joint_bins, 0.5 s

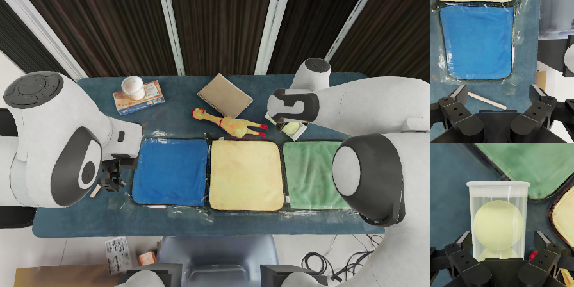R joints -2 32 1 -114 -1 145 90, 606 -262 44, -1 0 -100, -70 71 1, 85. L joints 0 -42 -1 -154 1 113 45, 330 252 315, 2 2 -100, -100 2 -1, 85. Camera 144 13 877, 41 1 -91, 1 -100 -1

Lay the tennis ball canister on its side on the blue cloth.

128 128 128 127 129 129 127 240 128 128 128 128 128 128 128 255
